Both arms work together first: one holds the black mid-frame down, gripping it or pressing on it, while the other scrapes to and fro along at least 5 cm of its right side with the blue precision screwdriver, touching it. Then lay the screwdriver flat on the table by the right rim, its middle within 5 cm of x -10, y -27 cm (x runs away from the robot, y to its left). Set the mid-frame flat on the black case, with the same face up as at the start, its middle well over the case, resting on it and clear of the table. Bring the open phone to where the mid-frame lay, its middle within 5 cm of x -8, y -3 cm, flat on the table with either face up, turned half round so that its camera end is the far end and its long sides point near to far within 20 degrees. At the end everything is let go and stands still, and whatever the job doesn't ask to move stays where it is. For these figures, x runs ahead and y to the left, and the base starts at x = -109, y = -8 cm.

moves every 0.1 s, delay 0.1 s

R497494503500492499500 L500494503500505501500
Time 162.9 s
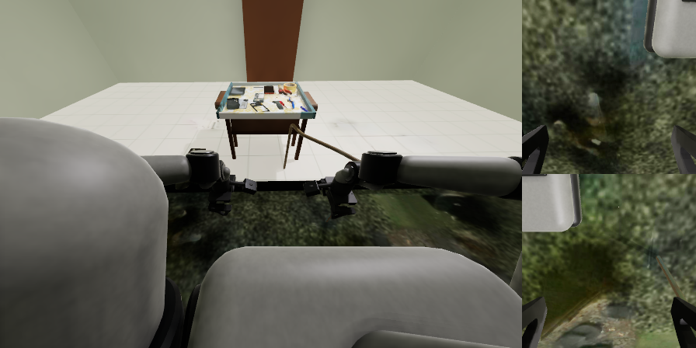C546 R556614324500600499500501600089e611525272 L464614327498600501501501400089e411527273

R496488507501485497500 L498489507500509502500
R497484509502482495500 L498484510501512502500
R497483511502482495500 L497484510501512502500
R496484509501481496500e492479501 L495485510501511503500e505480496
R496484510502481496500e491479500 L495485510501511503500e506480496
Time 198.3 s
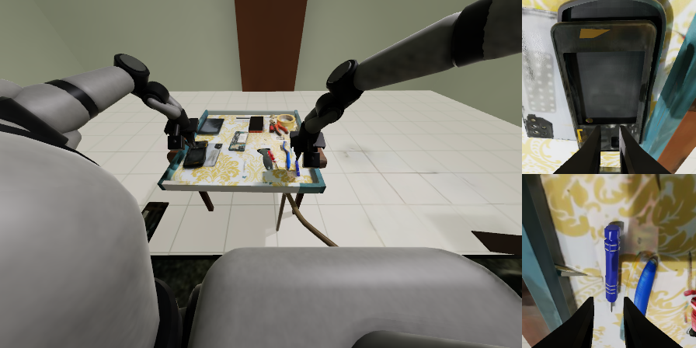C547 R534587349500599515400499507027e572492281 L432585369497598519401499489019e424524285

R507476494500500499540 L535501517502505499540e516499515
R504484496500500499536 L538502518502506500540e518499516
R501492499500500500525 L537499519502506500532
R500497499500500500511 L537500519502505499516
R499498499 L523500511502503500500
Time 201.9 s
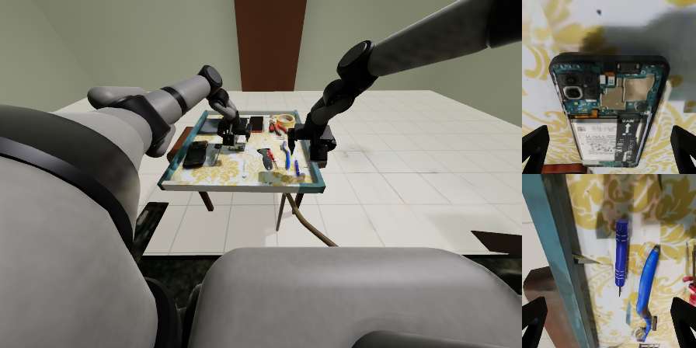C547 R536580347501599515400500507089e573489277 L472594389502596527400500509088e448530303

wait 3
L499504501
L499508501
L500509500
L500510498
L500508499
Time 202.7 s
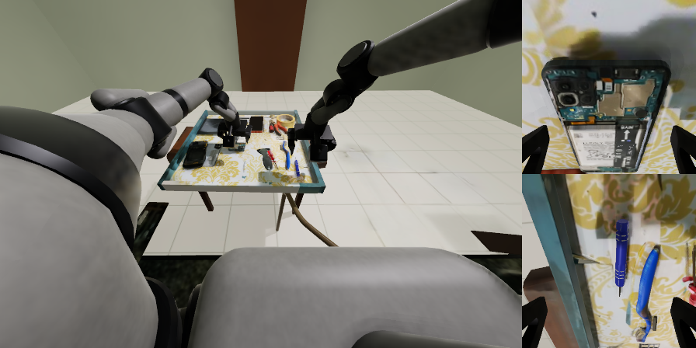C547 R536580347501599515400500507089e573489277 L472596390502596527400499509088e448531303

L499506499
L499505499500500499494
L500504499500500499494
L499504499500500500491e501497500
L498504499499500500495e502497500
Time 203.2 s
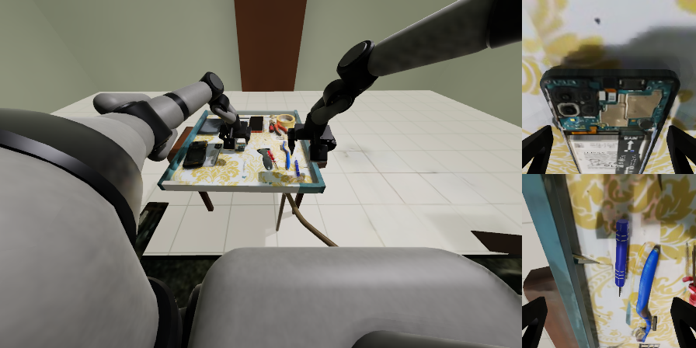C547 R536580347501599515400500507089e573489277 L472598390503596528400500509081e447532303

L500500500500500500500 B500500500
L500500500
L501498500
L501498500
hold
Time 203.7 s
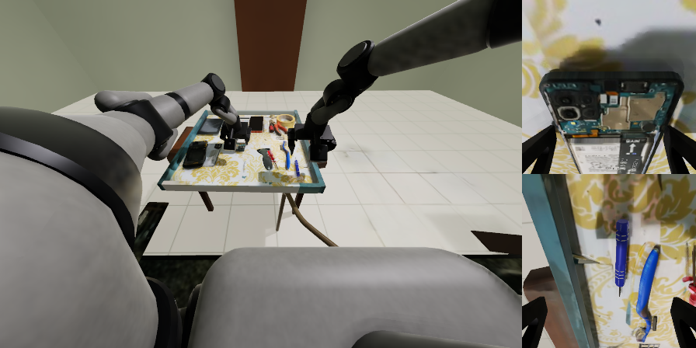C547 R536580347501599515400500507089e573489277 L473598390502596528401500510078e448531303

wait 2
L498499499500500499500
L497500499500499498500
L498501499500499499493
L499501500500499499493
L501500500500500499491
L501501500500500499495
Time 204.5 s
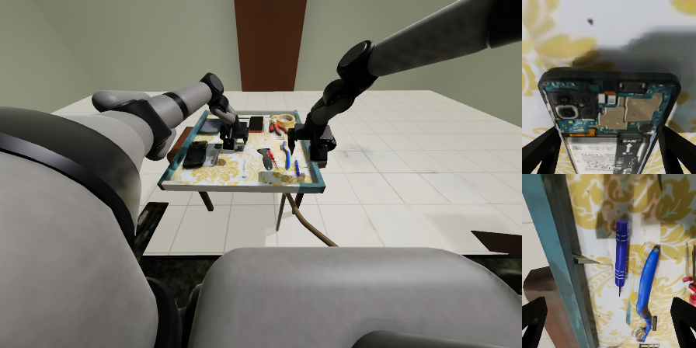C547 R536580347501599515400500507089e573489277 L471598390503596528400500509070e447531303

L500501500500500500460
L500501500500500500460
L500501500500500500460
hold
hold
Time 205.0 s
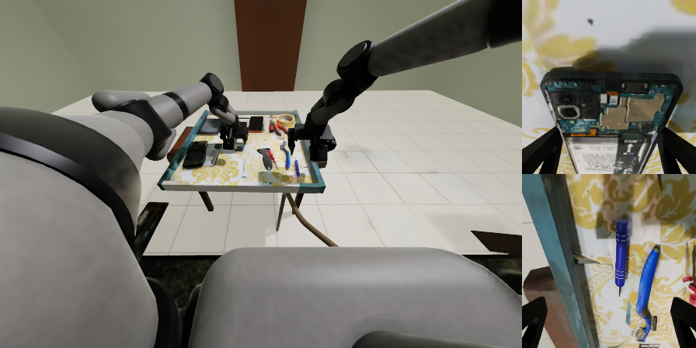C547 R536580347501599515400500507089e573489277 L471598390503596528400500509068e447531303

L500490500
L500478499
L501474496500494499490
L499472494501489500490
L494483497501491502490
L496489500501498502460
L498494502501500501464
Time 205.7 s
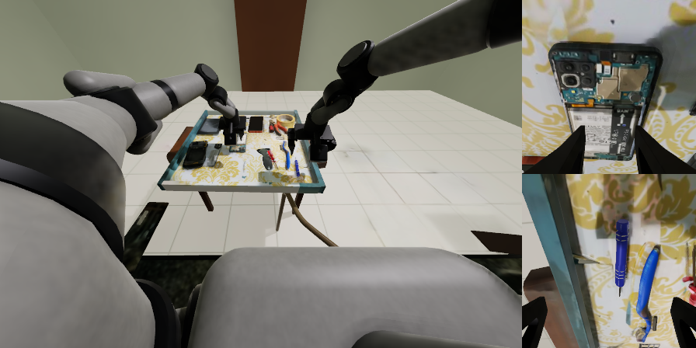C547 R536580347501599515400500507089e573489277 L471591388501596527400501498018e445525300

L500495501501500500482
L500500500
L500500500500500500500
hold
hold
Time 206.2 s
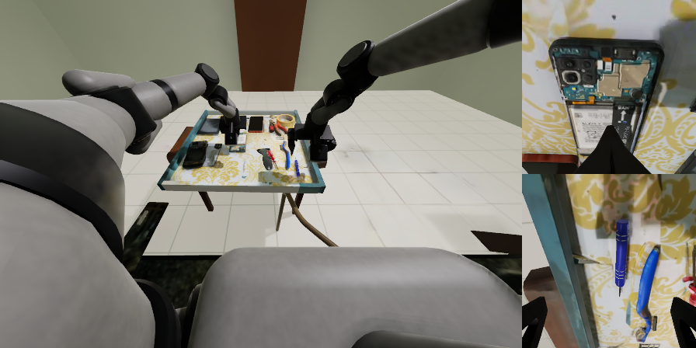C547 R536580347501599515400500507089e573489277 L472591388501596528400501498000e446525301

hold
L500500501498501500540
L501502503497502500540
L503504504497503501540
L505506502496503500540
L505506502496503500540
L503506502497502500533
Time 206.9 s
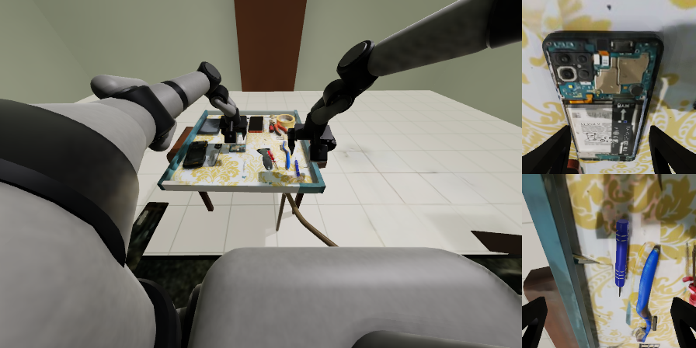C547 R536580347501599515400500507089e573489277 L472592390501597524400500501065e451527304

L504506500498502500516
L503506498498501500505
L501506498
L500504499
L500502499
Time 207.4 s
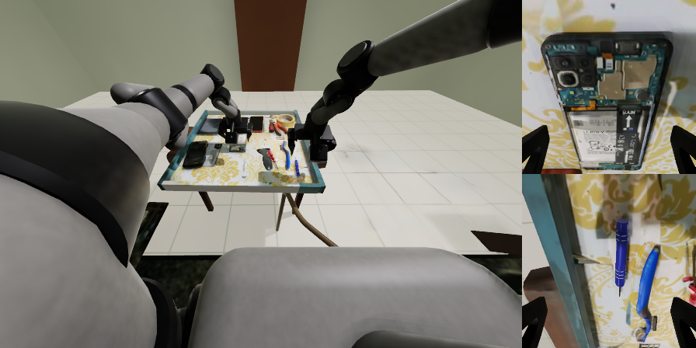C547 R536580347501599515400500507089e573489277 L472595390501598521400500502088e455529306

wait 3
L501502500
L501504500500499500500
L501506500
L501505500500498500495
L500505500500499500495
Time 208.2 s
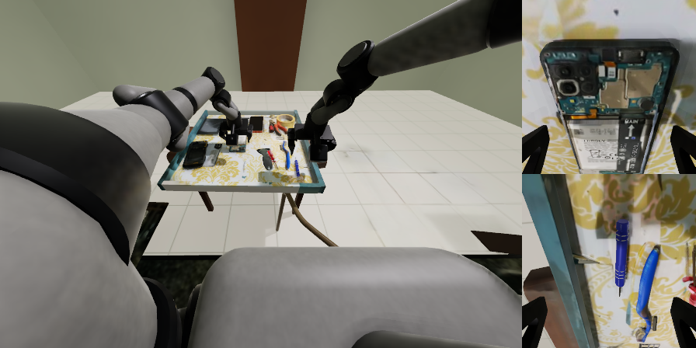C547 R536580347501599515400500507089e573489277 L473596390501598521400500502087e455530306

L500504500500500500493
L499503500
L499503500501499500493
L499501501501499500495
L499500501500500500460e503496500
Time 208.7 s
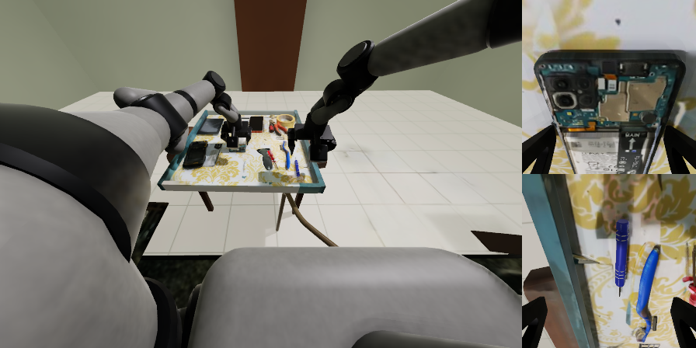C547 R536580347501599515400500507089e573489277 L472598390500598521400500500075e454530306

L500500501500500500460e505496501
L502499500500500500460
L501500500500500500460
L501500500500500499460
hold
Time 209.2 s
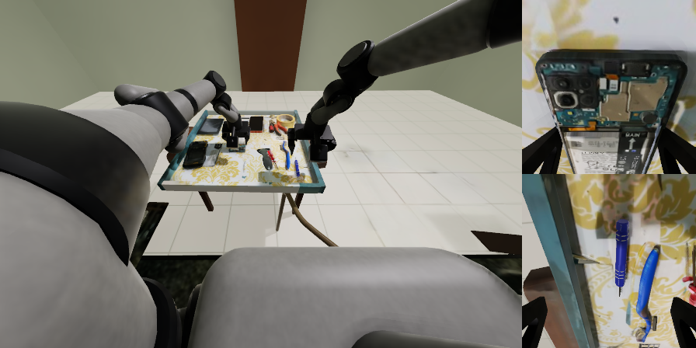C547 R536580347501599515400500507089e573489277 L473598390500598521400500501068e455530306

hold
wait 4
L500495500
L500490500
L499484500
L499479500
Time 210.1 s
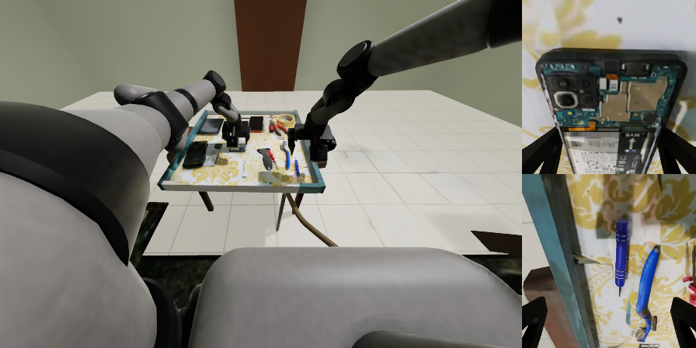C547 R536580347501599515400500507089e573489277 L473598390502598521400501501068e455529306

L500476497501494501490
L500477494501488501490
L495482498501491502490
L494485503502497502490
L499491503
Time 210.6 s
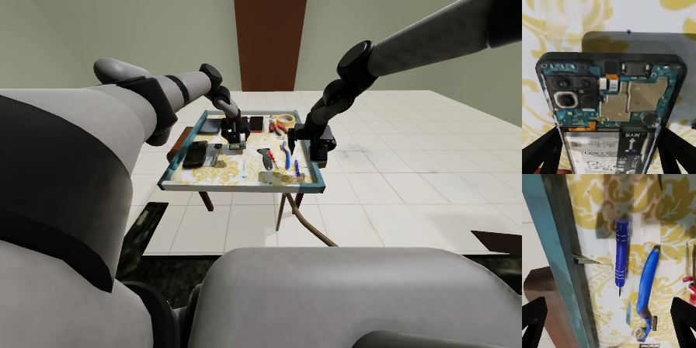C547 R536580347501599515400500507089e573489277 L473592387499598519401501490068e454523303

L499495501
L498495501
L499494502
L500494502
L500496501
hold
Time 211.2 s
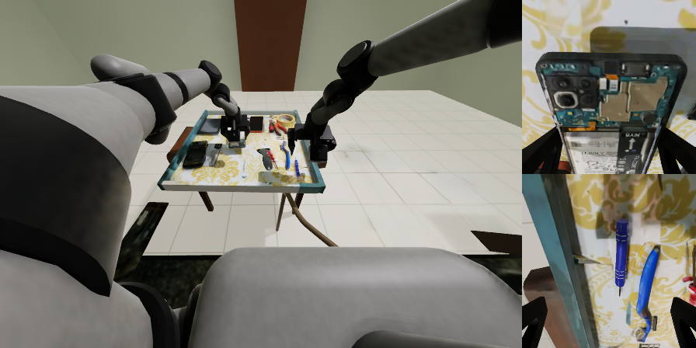C547 R536580347501599515400500507089e573489277 L472591388498598520401501490068e454522303

hold
hold
L499499496500492500490
L499499493500484500490
L500497491500482499490
L497494493501481499490
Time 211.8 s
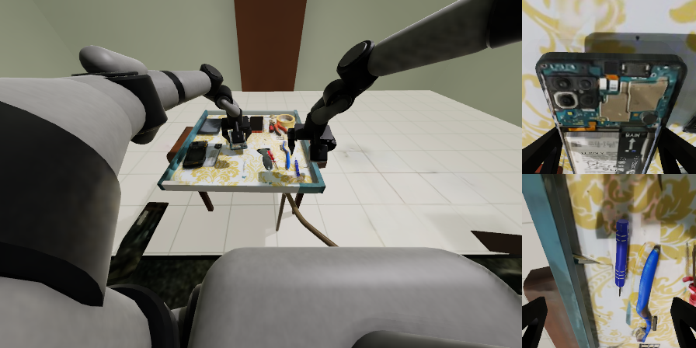C547 R536580347501599515400500507089e573489277 L473592386495598519403500476068e451519300

L498495492501481500490
L499497491500481500490
L500497490500481500490
L499497491500481500490
L499498491500481500490
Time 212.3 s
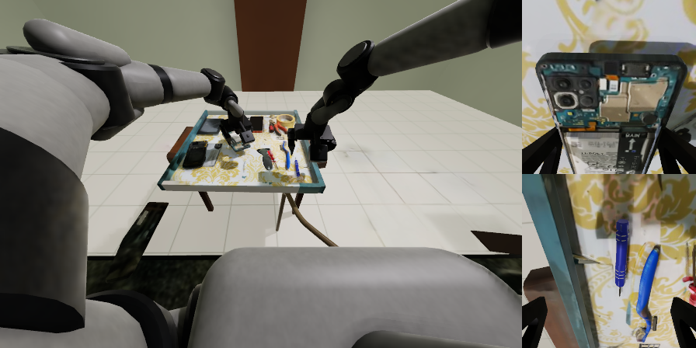C547 R536580347501599515400500507089e573489277 L473591382488598517417500444068e446514295

L499498491500481499490
L500498490500481499490
L500498490500481500490
L500498490500482500490
L501499491500482499490
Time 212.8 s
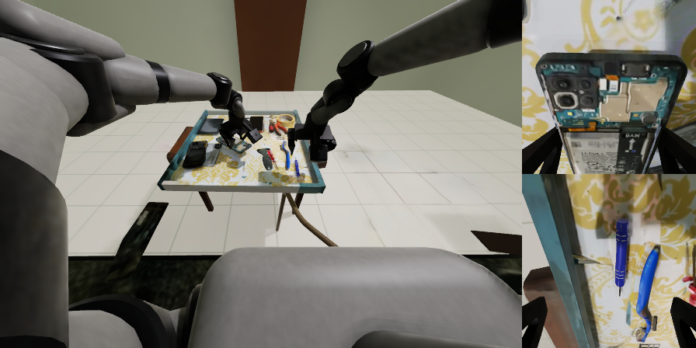C547 R536580347501599515400500507089e573489277 L472590377483598512443500418068e445511292

L500499491500481499490
L500499491499481500490
L502499491499482500490
L503500492500482500490
L505501491500482500490
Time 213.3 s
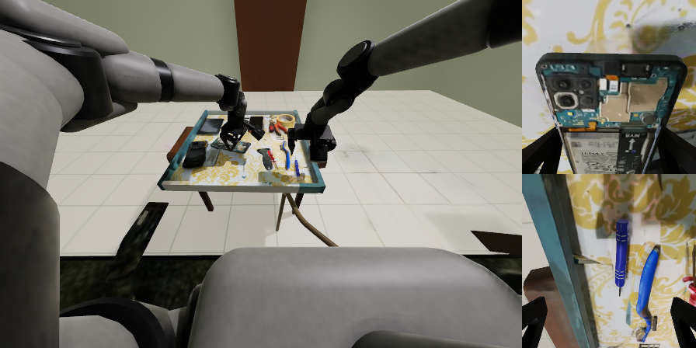C547 R536580347501599515400500507089e573489277 L471590373480598507472501404068e446510292

L503501491499482500490
L503500492499482499490
L503500492500481499490
L503501493500481500490
L504500494500482499490
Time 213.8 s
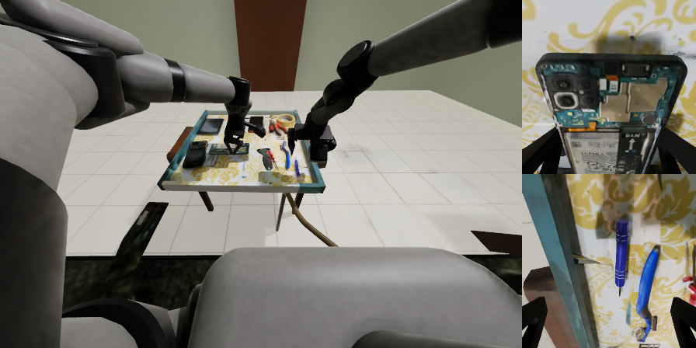C547 R536580347501599515400500507089e573489277 L471590369478598499506500400068e449510294

L506501495500482499490
L502502495500481499490
L501503495499481499490
L503503495499481499490
L503502496500481499490
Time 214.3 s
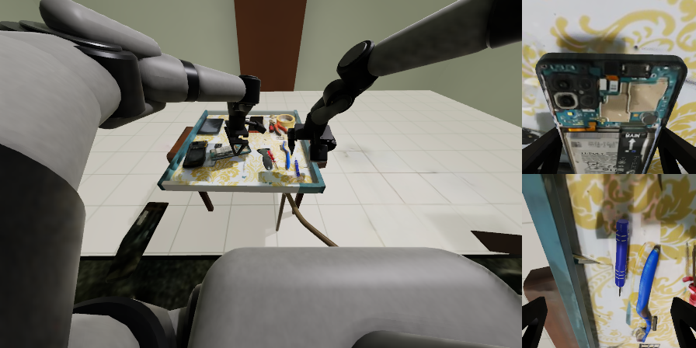C547 R536580347501599515400500507089e573489277 L472590366480598492541501409068e453512297

L503503495500481499490
L502504496500481500490
L502504497500481500490
L503503497499481499490
L502503496499481499490
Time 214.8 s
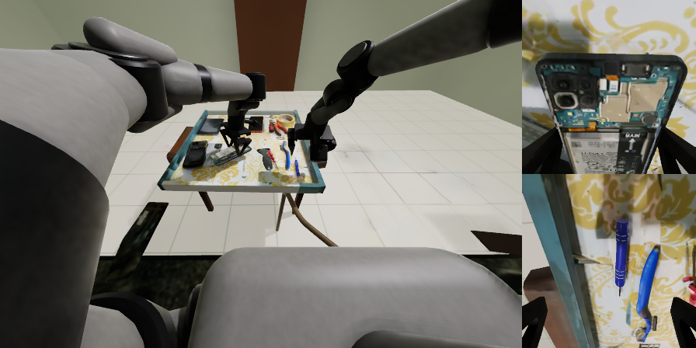C547 R536580347501599515400500507089e573489277 L472590364484598487567501426068e457515300

L502504496500481499490
L503505495500481500490
L502504496499481500490
L501499498500482501490
L502498499501482501490
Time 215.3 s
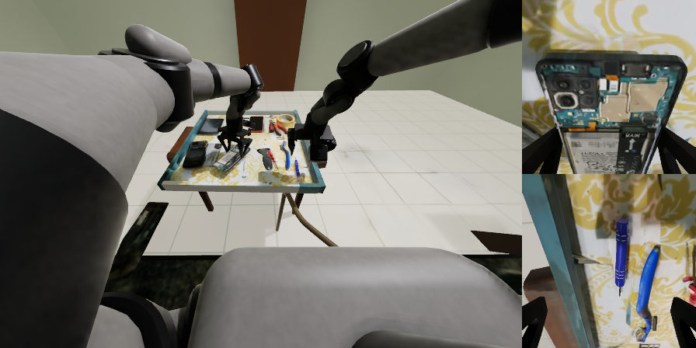C547 R536580347501599515400500507089e573489277 L473592362492598481588498453068e466516302

L502501497500481501490
L502505497500482501490
L502507498501484501490
L503505500501491500490
L503503503
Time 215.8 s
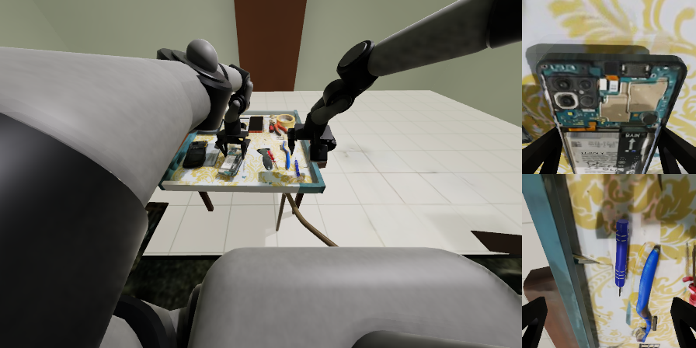C547 R536580347501599515400500507089e573489277 L473594359497597478599499484068e477518303

L502504503
L500507502
L500508502
L500509501
L499508501
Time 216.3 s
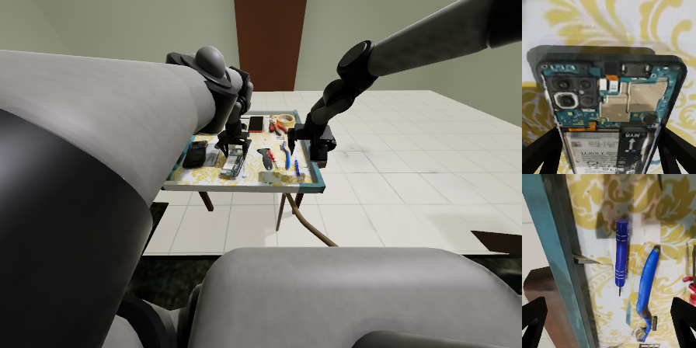C547 R536580347501599515400500507089e573489277 L474595360497598479599499484068e478519303

L499505501
L499503501
L499502501
L499502501
L499502501
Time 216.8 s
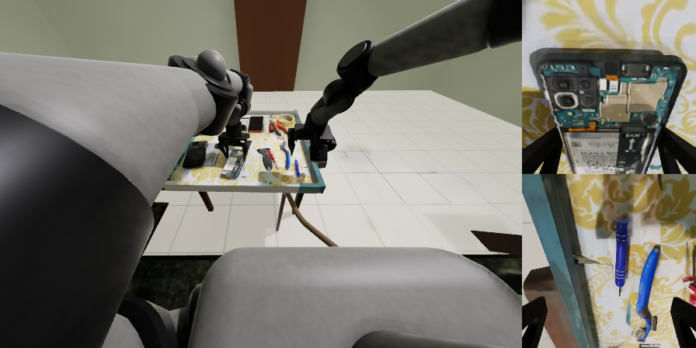C547 R536580347501599515400500507089e573489277 L474597360497598479599499484068e478520303

hold
hold
hold
hold
hold
L500499500500500500522
